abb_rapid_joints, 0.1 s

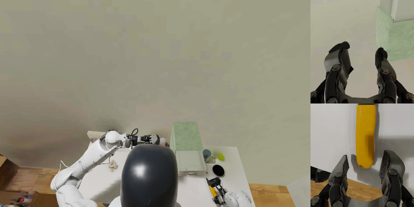R joints -148 -35 134 -123 -32 -16 58, 227 -433 20, 28 12 -95, 41 -91 0, 59. L joints 34 -48 -49 -111 124 -24 39, 395 -23 387, 9 -99 -13, 10 14 -99, 42. Camera -76 -33 1198, 69 4 -72, 6 -100 1
T_ROB_R: MoveAbsJ [-148.4,-35.4,134.3,-123.4,-32.1,-15.7,58.5], vmax, fine, tool0;
T_ROB_R: g_MoveTo 58.7;
T_ROB_L: MoveAbsJ [34.1,-47.7,-48.9,-110.7,124.4,-24.0,38.7], vmax, fine, tool0;
T_ROB_L: g_MoveTo 42.2;

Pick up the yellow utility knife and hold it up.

T_ROB_R: MoveAbsJ [-148.1,-34.9,132.8,-122.6,-32.9,-15.3,57.2], vmax, fine, tool0;
T_ROB_R: g_MoveTo 58.2;
T_ROB_L: g_MoveTo 42.1;
